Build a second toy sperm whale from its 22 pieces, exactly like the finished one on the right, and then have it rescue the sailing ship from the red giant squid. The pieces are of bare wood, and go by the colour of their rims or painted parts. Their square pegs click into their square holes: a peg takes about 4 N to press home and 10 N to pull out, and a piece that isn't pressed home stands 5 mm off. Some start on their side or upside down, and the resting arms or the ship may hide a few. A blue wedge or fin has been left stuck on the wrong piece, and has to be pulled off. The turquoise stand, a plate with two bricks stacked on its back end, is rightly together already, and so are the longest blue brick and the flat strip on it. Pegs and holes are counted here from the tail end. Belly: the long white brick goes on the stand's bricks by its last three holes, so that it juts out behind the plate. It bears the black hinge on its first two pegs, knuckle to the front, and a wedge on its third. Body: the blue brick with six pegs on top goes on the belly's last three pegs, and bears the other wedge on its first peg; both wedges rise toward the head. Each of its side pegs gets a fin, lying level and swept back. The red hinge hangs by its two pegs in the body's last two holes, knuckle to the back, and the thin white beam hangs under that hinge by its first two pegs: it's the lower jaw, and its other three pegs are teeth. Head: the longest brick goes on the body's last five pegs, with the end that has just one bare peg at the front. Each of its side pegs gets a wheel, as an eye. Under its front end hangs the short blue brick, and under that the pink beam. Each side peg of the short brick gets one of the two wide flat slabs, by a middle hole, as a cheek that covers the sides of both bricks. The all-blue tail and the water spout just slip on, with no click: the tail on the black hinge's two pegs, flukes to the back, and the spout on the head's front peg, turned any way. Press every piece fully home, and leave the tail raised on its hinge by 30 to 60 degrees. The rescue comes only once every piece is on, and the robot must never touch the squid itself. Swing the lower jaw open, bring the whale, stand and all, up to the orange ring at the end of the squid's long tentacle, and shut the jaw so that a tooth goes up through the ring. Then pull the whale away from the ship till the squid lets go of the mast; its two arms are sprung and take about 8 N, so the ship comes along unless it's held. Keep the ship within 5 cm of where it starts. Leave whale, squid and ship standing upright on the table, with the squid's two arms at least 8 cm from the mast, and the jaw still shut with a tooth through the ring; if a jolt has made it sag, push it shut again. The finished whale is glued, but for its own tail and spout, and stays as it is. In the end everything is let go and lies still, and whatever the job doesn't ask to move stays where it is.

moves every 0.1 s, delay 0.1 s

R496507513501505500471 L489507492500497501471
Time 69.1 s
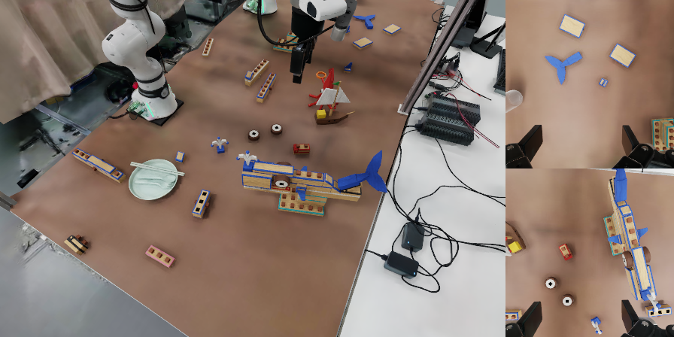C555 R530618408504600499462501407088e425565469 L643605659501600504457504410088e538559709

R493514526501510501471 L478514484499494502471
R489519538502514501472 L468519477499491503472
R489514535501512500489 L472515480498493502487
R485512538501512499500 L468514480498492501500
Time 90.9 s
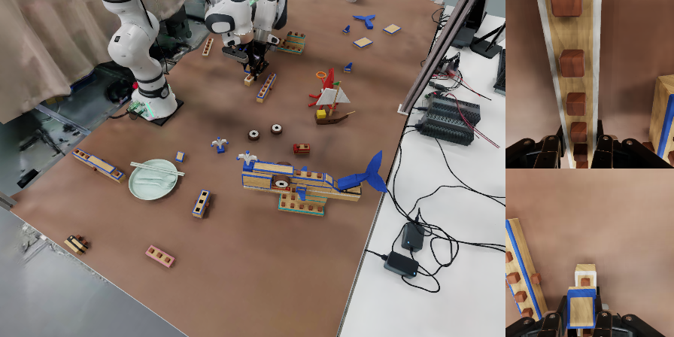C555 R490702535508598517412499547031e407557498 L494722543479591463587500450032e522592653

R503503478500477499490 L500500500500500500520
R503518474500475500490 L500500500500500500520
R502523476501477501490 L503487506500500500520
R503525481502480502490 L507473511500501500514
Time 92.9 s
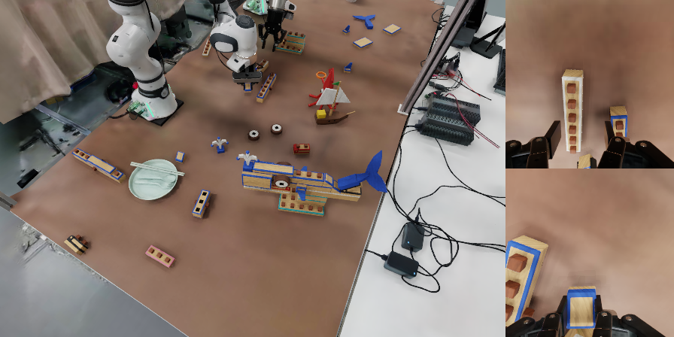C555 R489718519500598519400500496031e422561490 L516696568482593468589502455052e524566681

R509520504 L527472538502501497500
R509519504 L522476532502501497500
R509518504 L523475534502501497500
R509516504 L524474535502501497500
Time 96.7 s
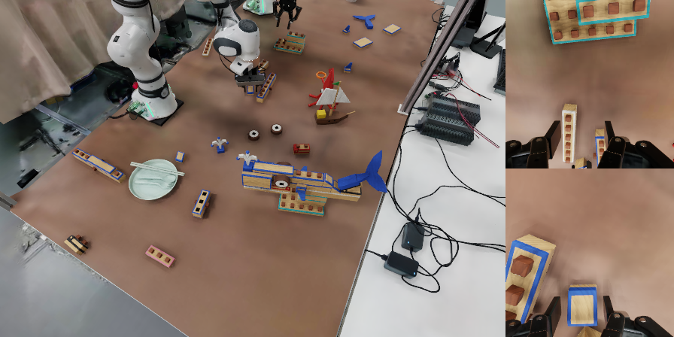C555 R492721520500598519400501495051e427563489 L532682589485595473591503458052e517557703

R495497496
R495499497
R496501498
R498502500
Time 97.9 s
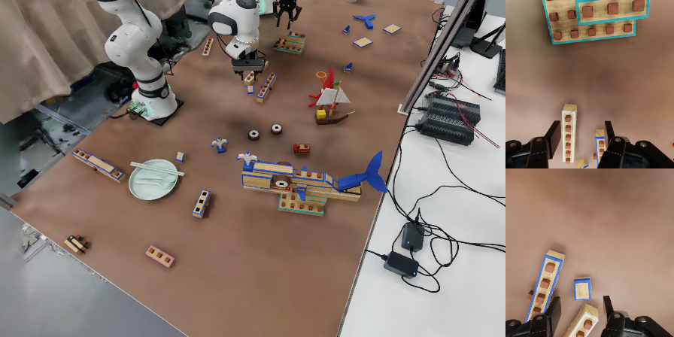C555 R489690503500598517400499504051e394555497 L532682589485595473591502458052e517557703

R495459441495509500500
R497472442495508500500
R499482445495508501500
R501490458496506501500
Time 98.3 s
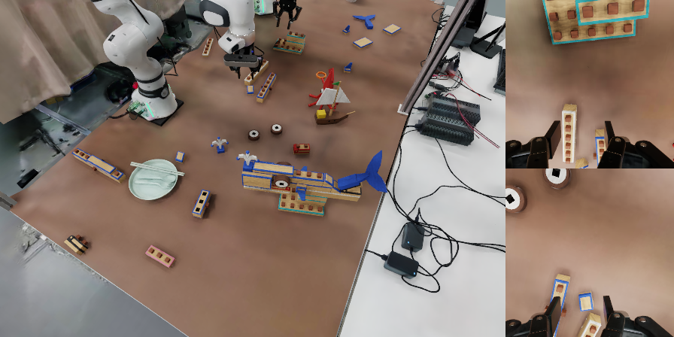C555 R488681489502599514401500512051e385555500 L532682589485595473591502458052e517557703

R499482453496506502500
R498471445496507502500
R496458435495509502500
R494450429495511501500
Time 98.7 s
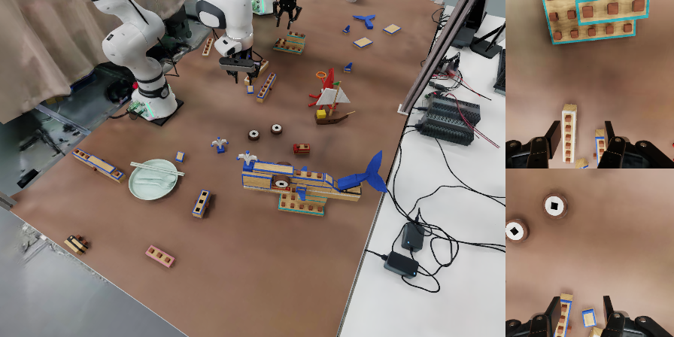C555 R486676475501599512402499519051e383555501 L532682589485595473591502458052e517557703

R490448429494511501500
R486449430494511501500
R482449432494511502500
R480450432494511502500
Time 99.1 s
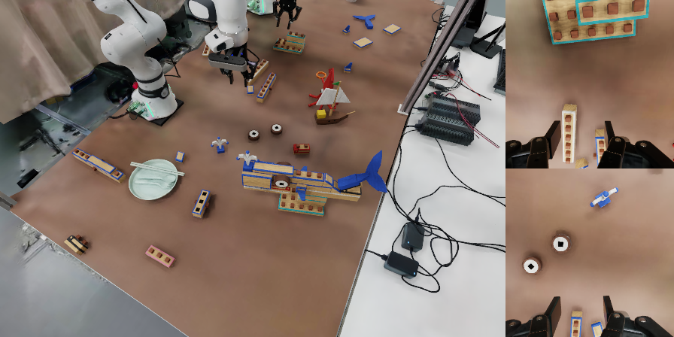C555 R480661455502600508405499531051e379556504 L532682589485595473591502458052e517557703

R479449432494511502500
R480449430494512502500
R482450429494512502500
R485450427495512502500
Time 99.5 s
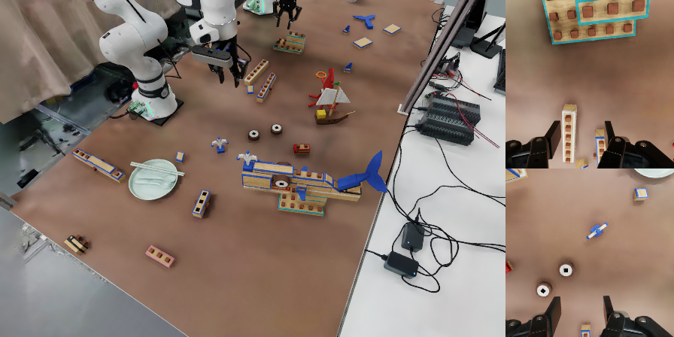C555 R475648440502600504408500540051e377557506 L532682589485595473591502458052e517557703

R491464444496509503500
R497479461497505503500
R502493475498503503500
R505500481498501503500
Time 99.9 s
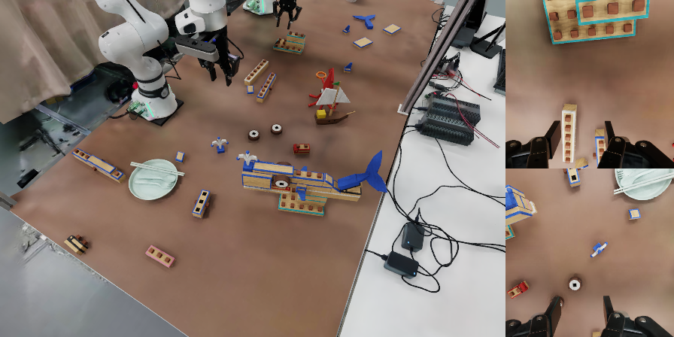C555 R471639430503600501411502546051e377557506 L532682589485595473591502458052e517557703

R504502482499501503500
R504502482499501503500
R505502484499502503500
R506503488
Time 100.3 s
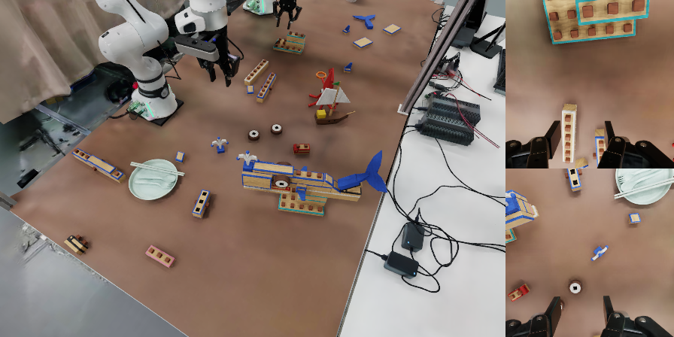C555 R471639427501600499411501546051e379557504 L532682589485595473591502458052e517557703

R505503493
R504503498
R502501502
R500499503
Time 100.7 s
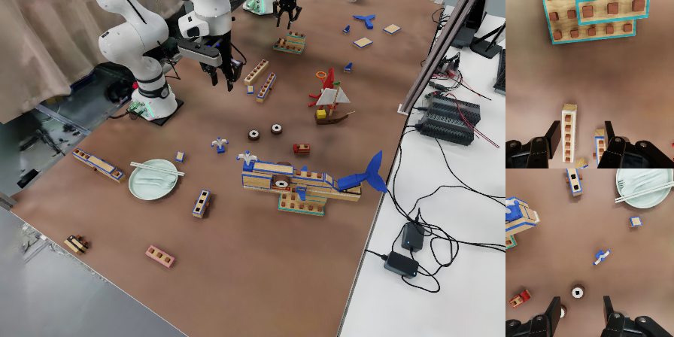C555 R473640425499600500412499547051e381556501 L532682589485595473591502458052e517557703

R498498504
R497498503
R497498502
R496498502
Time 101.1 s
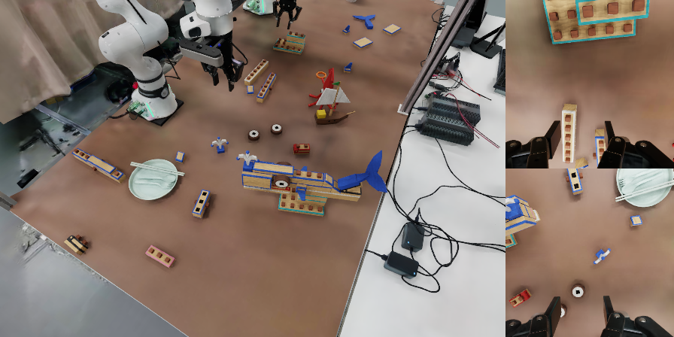C555 R473640425500600500412500547051e381556501 L532682589485595473591502458052e517557703

R496498502
R497498502
R497499502
R497500502
R497502502
R498503502
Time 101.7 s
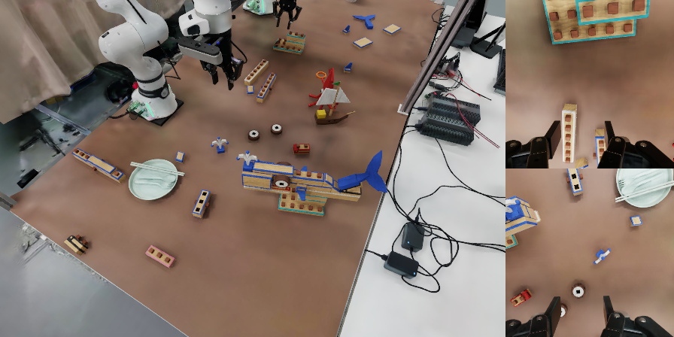C555 R473639425500600500412500547051e381556502 L532682589485595473591502458052e517557703

R498503501
R499502500
hold
hold
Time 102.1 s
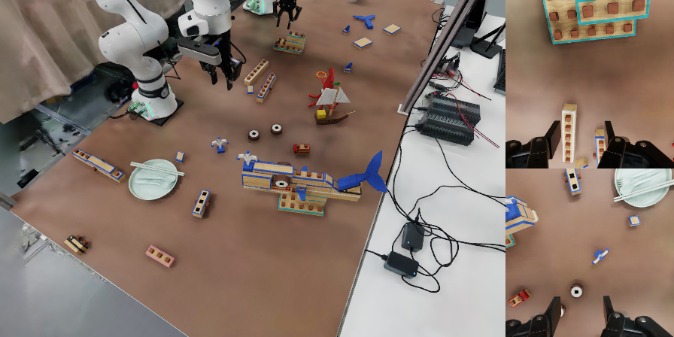C555 R472640426499600500412499547051e380556502 L532682589485595473591502458052e517557702

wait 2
L498499497e501501498
L492499488500500502500e505502491
L483500476501501504500e508505481
L474502462501501506500e512509468
L466507450503502507500e512515455
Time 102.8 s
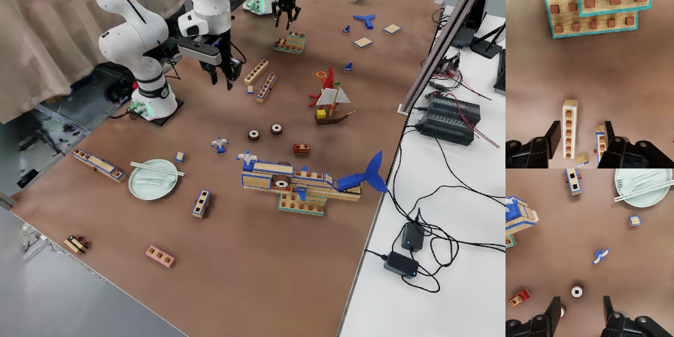C555 R472639426500600500412500547051e380556502 L528681582482595473590505458052e518559697

L461514441504502506500e508521443
L457523436505503505500e500528434
L454530434506503502500e489534430
L453534436506504498500e477539431
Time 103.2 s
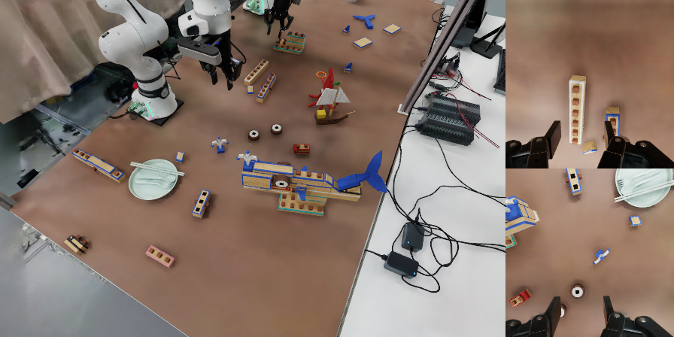C555 R473639426500600500412500547051e380556502 L517685568478595477589510456052e518564685

L453535439506504495500e467542436
L454532443504505492500e459543445
L456526449503505491500e456541455
L461520457501505491500e457537466
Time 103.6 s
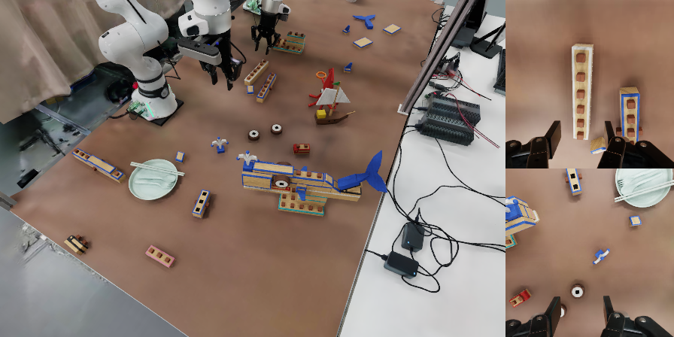C555 R473640426500600500412500547051e380556502 L500697550485597482588505452052e507576668

L468513466501505492500e464531476
L480507476500504494500e475522484
L492502486501502497500e488513491
L501499493
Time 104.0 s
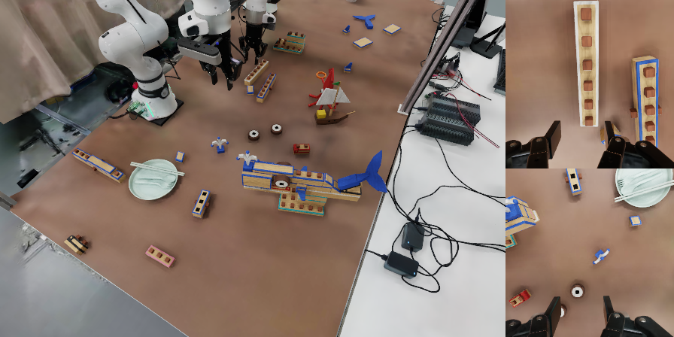C555 R473640426500600500412500547051e380556502 L492700543491598482586498448052e499582662

L506497497
L506496499
L504497500
L502498501
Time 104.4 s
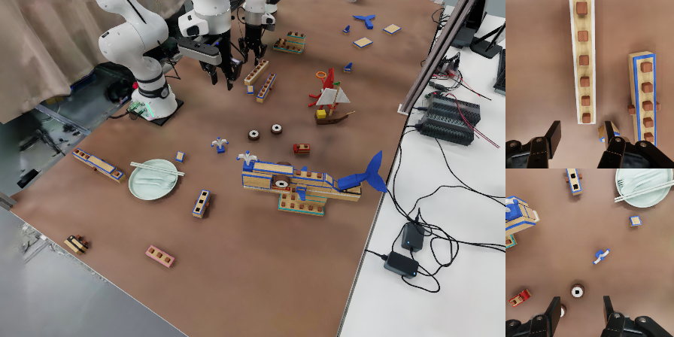C555 R472640426500600500412500547051e380556502 L494699542491598483586498448052e498583661

hold
hold
hold
hold
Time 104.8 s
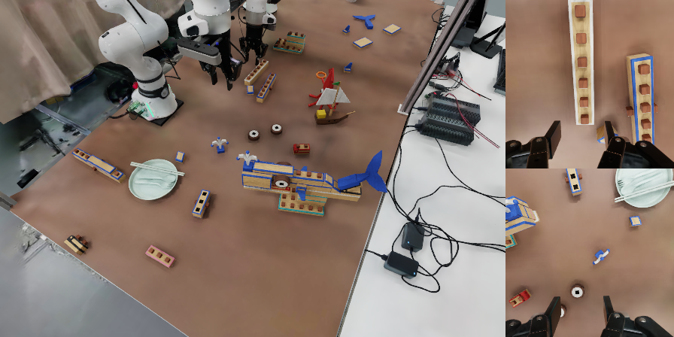C555 R472640425500600500412500547051e380556502 L494699543491598483586499449052e499583661

L498500500
L498500500
hold
hold
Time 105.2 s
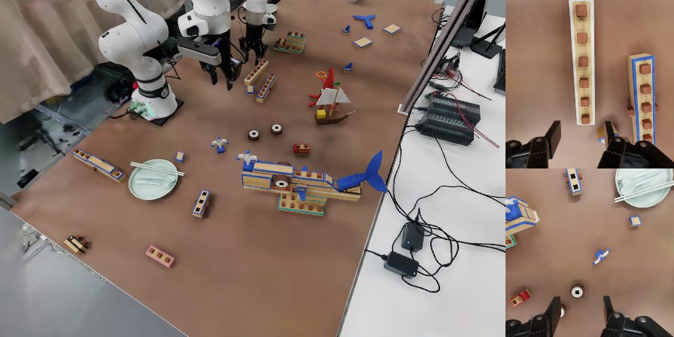C555 R472640425500600500412500547051e380556502 L494699543491598484586499449052e499583661

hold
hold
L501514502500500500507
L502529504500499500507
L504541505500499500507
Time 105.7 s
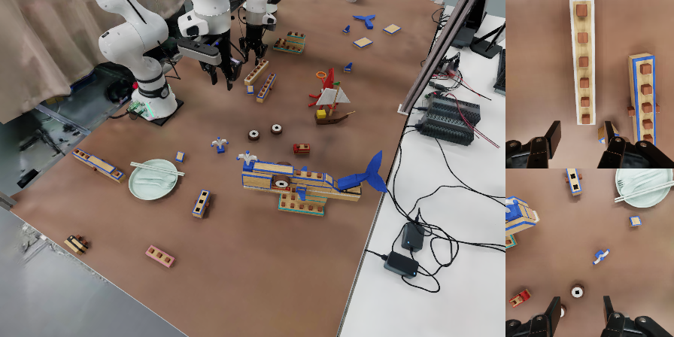C555 R472640425500600500412500547051e380556502 L494702543491598485586500449059e499585660

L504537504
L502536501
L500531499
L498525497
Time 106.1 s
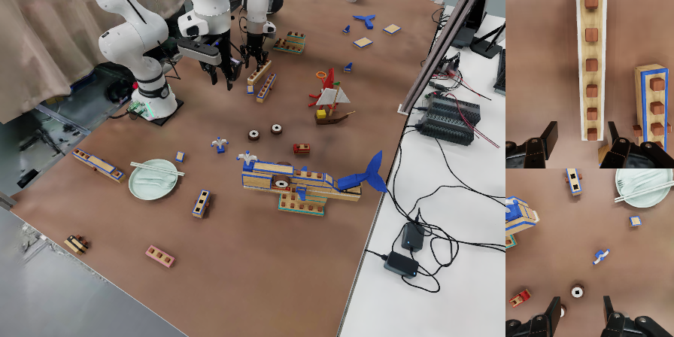C555 R472640425500600500412500547051e380556502 L495712544492599486587500450059e499588657

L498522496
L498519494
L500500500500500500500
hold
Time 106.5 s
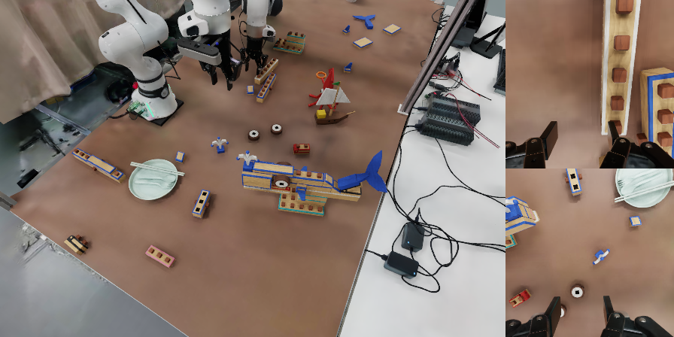C555 R472640425500600500412500547051e380556502 L495714544491599485587500450059e498589656

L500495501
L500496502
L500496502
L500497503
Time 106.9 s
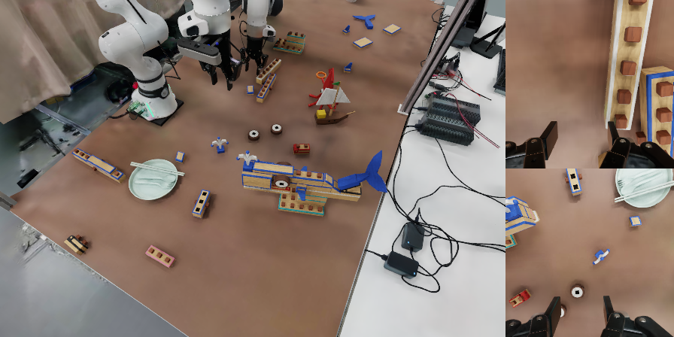C555 R472640425500600500412500547051e380556502 L495713544491599485587500450059e499589656

L500497503
L501497503
L504480506
L508464508501501499500
L521463517503501497500
L531469526505502496500
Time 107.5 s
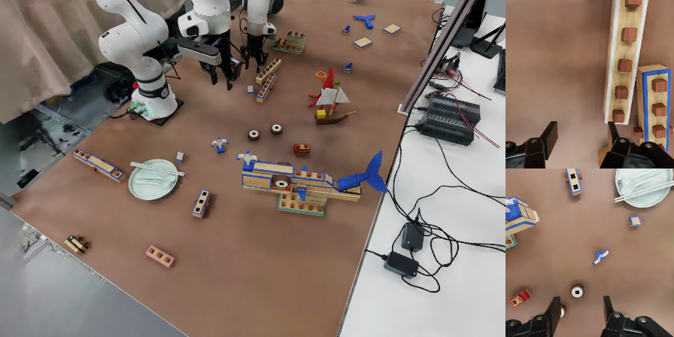C555 R472640425500600500412500547051e380556502 L497706545492599487586501449059e500586659

L535480531505502496500
L537489535506502495500
L537493536506503495500
L535494534506503496500
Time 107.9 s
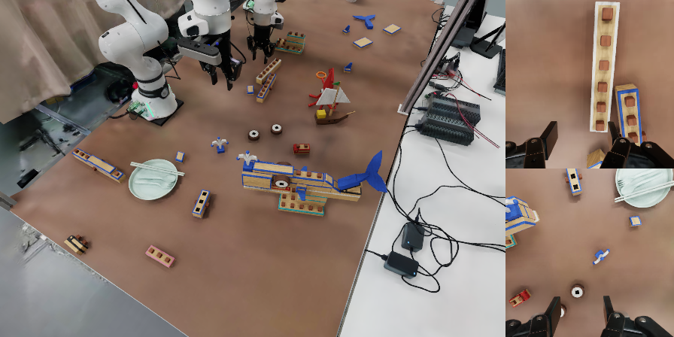C555 R472640425500600500412500547051e380556502 L508701552496600493586500449059e502581663

L525495527504503497500
L521495524503503498500
L518495521502503498500
L517496520502503498500
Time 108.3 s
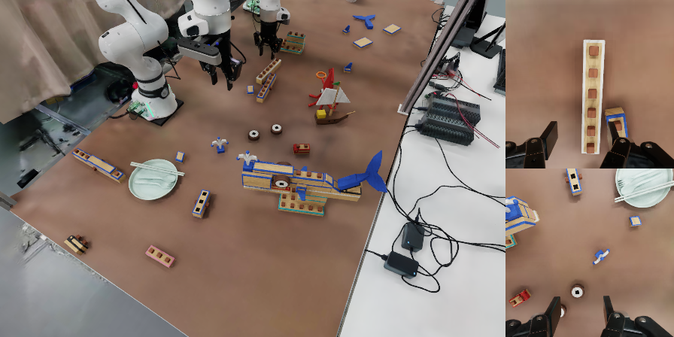C555 R472640425500600500412500547051e380556502 L513700557498600496586500448059e504578665

L516496518502503498500
L514496517502503499500
L512497515502503499500
L511497514502503499500
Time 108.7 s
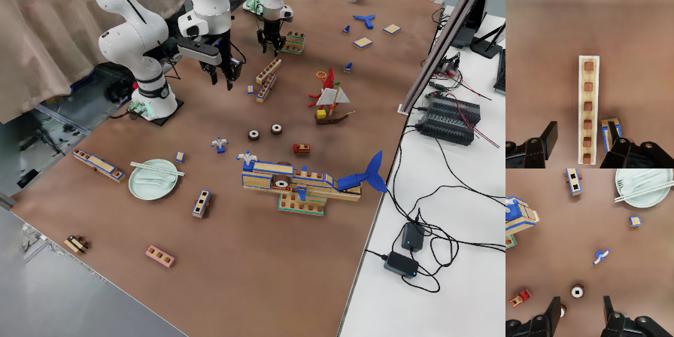C555 R472640425500600500412500547051e380556502 L517699560499600499585500448059e505577666

L511497513501503499500
L510497513501503499500
L509498512
L507498511
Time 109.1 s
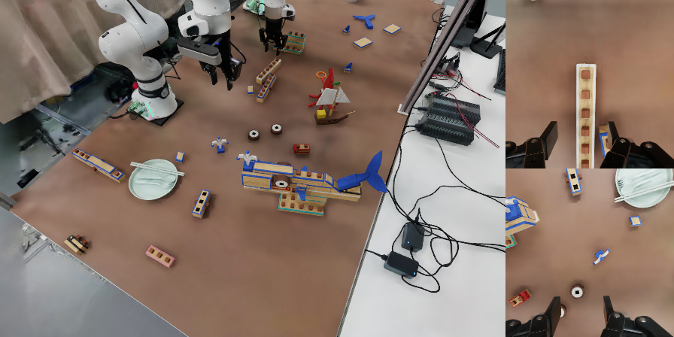C555 R472640425500600500412500547051e380556502 L520698562500600500585500447059e505576667

L505499509
L503499508
L503499507
L502499507
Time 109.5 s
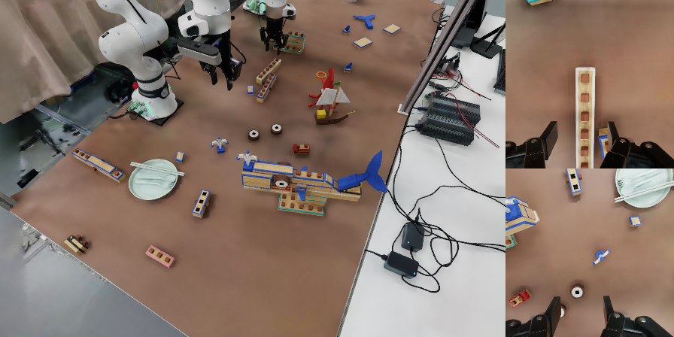C555 R472640425500600500412500547051e380556502 L520698563500600500585500447059e505575667

L502499507
L502499506
L502499504
hold
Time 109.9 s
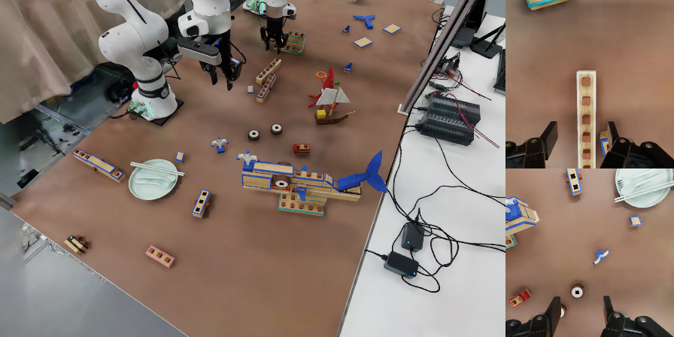C555 R472640425500600500412500547051e380556502 L521698565500600501584501445059e506575668

hold
L500501498
L500501497
L500501497
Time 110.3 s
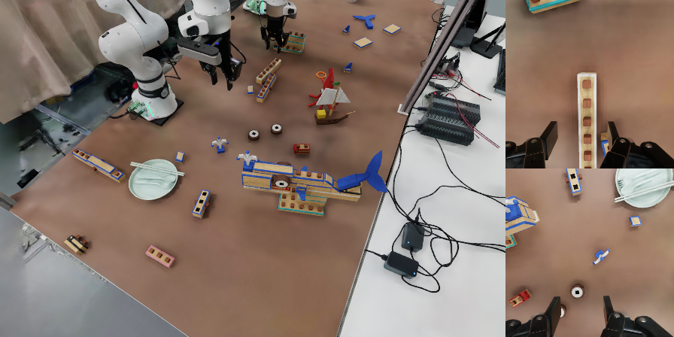C555 R472640425500600500412500547051e380556502 L521698565500600501584500445059e506574669

L499501497
L499501498
L499502498
L499502499
L499502499
L499502499
L499502499
L500502499
L500502499
L500502499
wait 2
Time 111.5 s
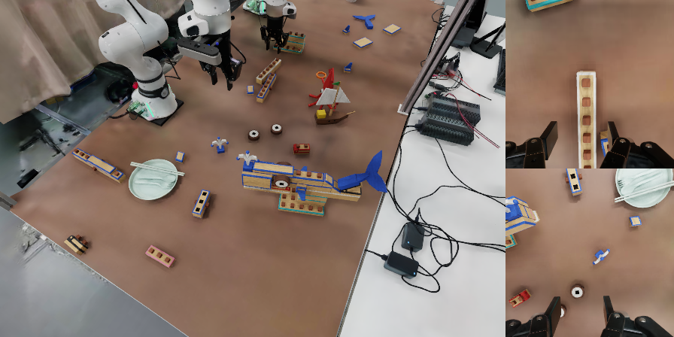C555 R472640425500600500412500547051e380556502 L521698564500600500584500445059e506574669

hold
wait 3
L502514501
L504528503
L506542505
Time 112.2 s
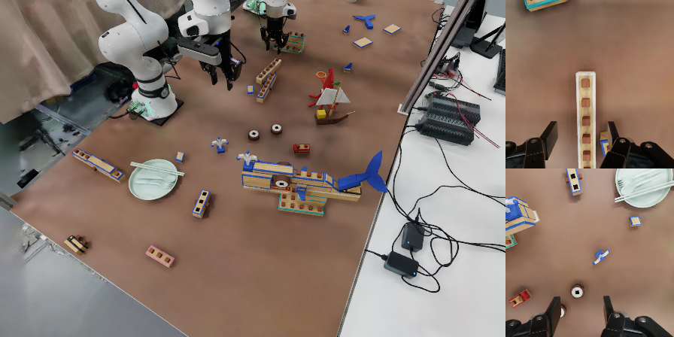C555 R472640425500600500412500547051e380556502 L521700564501600500584499445059e505576667

L504537506
L501536504
L499530502500499503500
L498526501500499504500
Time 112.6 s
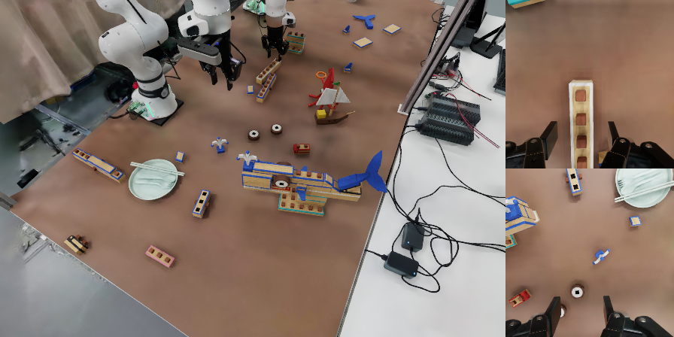C555 R472640425500600500412500547051e380556502 L523711566504600501584497445059e504579663

L499523501500499504500
L499520500500500504500
L498517500500500504500
L498514499499500504500
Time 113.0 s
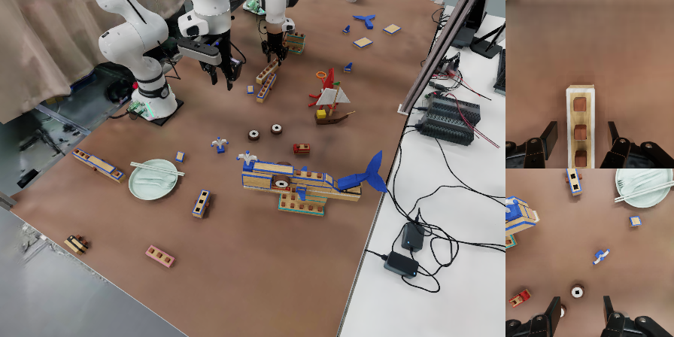C555 R472640425500600500412500547051e380556502 L523718567503600501584498445059e504582661

L497509498499500504500
L497508498499500504500
L497508498500499504500
L498509498500499504500
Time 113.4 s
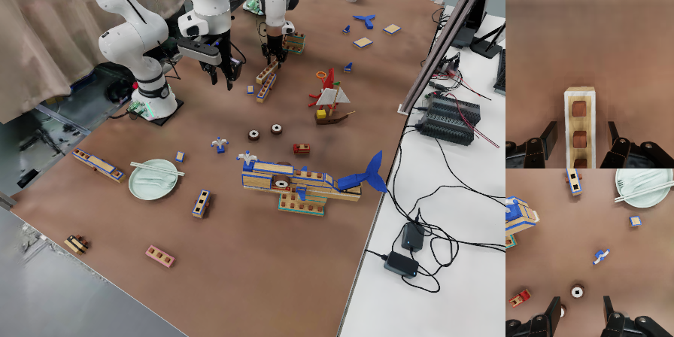C555 R472640425500600500412500547051e380556502 L523721567503600501584498445059e504584660

L498509498499499504500
L498508497499500504500
L498506497499500504500
L498504497500500504500
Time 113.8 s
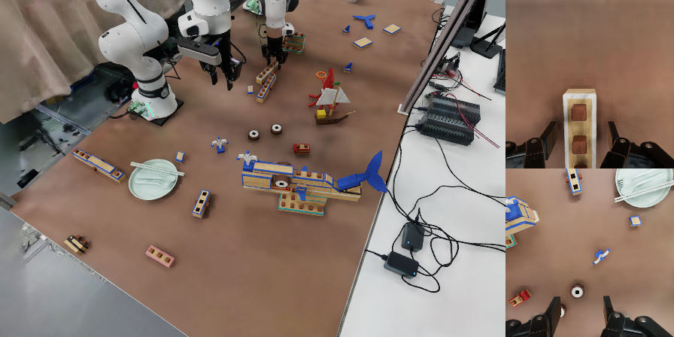C555 R472640425500600500412500547051e380556502 L523723567503600501584498445059e504584659

L497502497500500504500
L497501497500500503500
L497501497499499503500
L497501497499499503500
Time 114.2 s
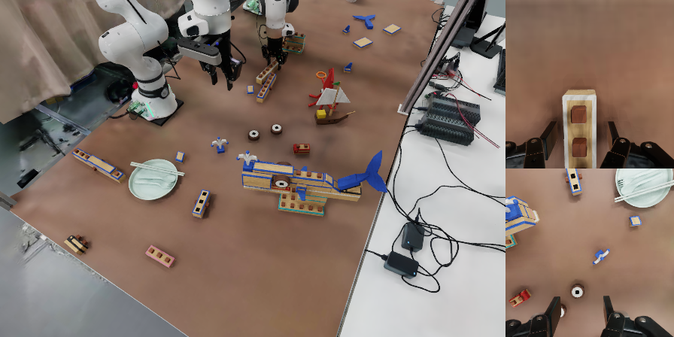C555 R472640425500600500412500547051e380556502 L523723567502600501584498446059e504585659

L498501497500500503500
L499500498
L500500498
hold
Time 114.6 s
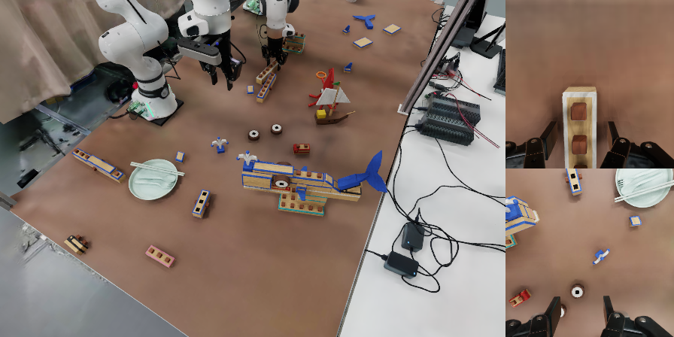C555 R472640425500600500412500547051e380556502 L523723566500600500584500446059e505585658

hold
L498500502
L499500502
hold
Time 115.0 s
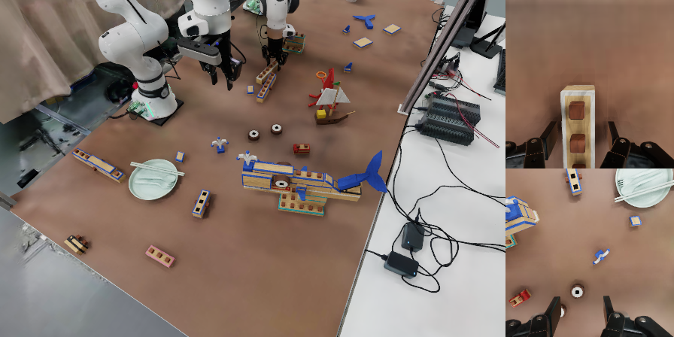C555 R472640425500600500412500547051e380556502 L522723566500600500584500445059e505585658

hold
hold
hold
L501500500500499500460
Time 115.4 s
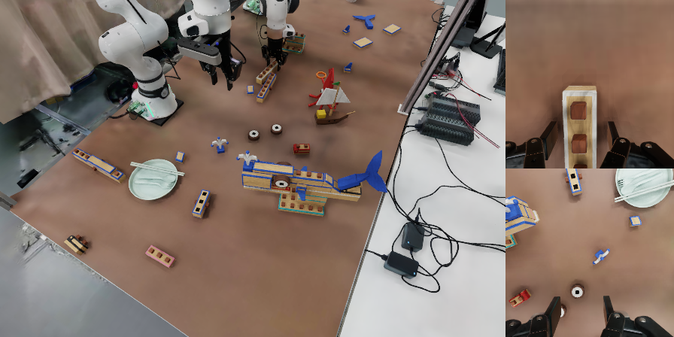C555 R472640425500600500412500547051e380556502 L522723566500600501584501445059e505585658

L501500500500499500460
L501499500500500500460
L501499500500500500460
L501500500500500500468
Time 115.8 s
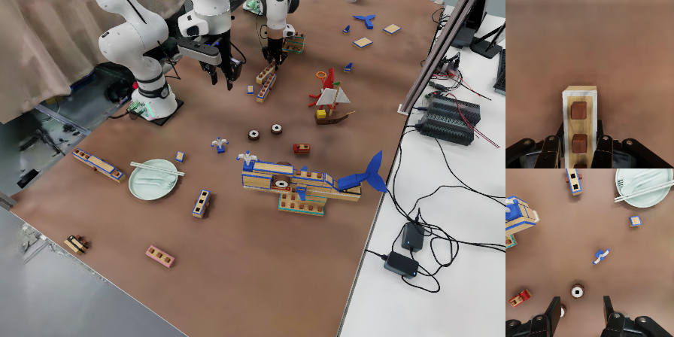C555 R472640425500600500412500547051e380556502 L522723566500600501584501446032e505585658

L501500500500500500468
L501500500500500500468
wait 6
L501477501500503500490
L501455502500505500490
